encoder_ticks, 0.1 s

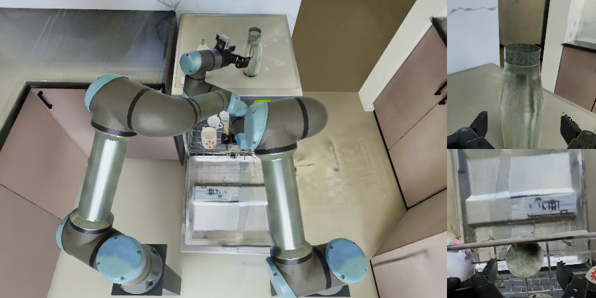R joints 103 -35 95 -150 -91 18, 597 -34 -889, -1 0 -100, 9 100 0, 75. L joints 63 -44 82 -194 -107 -172, 818 -48 -483, 65 -66 -39, -71 -70 0, 88. Camera -123 40 305, 51 -1 -86, 0 -100 2
3215,1647,3125,345,1018,2258,75,2767,1544,2978,-158,832,89,88

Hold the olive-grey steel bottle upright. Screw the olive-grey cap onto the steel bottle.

3214,1694,3108,315,1018,2258,76,2760,1581,2925,-141,840,85,88
